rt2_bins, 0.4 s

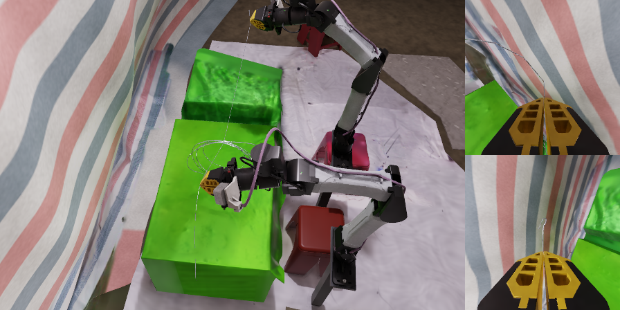R 404 -356 471, 93 -18 -32, -36 -28 -89, 0. L 442 266 391, 96 15 -22, 26 -42 87, 0. Camera 283 762 1192, 10 -60 -80, -99 -17 0

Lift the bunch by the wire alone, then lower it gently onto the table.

0 128 128 127 128 128 128 255 128 128 128 128 129 128 255
